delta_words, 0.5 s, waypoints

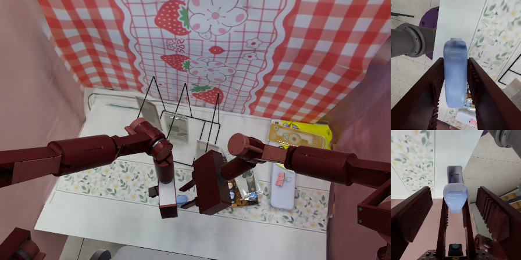R -32 912 189, -65 72 -22, 12 -19 -97, 48. L -79 918 181, -1 98 -19, -12 18 98, 24. Camera 1146, 0 91 41, 100 0 0

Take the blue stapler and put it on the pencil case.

R left 7 down 9 near 2 tipaway 0 open 1 L right 0 close 7
